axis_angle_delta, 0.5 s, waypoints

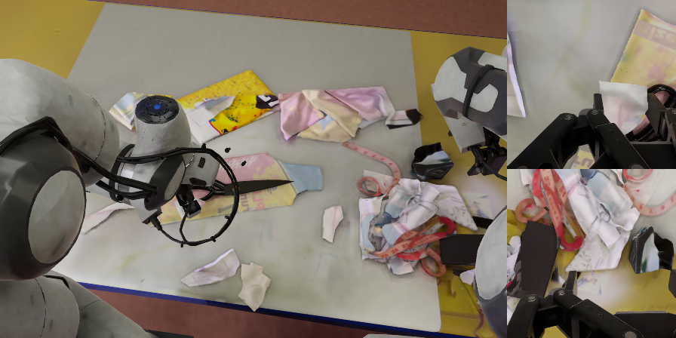R 455 -349 219, 0 0 -100, 95 31 0, 88. L 338 207 71, -1 0 -100, 78 63 -1, 45. Camera -75 -4 968, 50 7 -86, 14 -99 0

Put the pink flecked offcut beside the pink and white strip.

right position: 0.0 0.0 0.0; gripper: 8.8
left position: -0.1 16.1 0.0; rotation: 0.02 -0.03 -1.00 0.5; gripper: 0.4
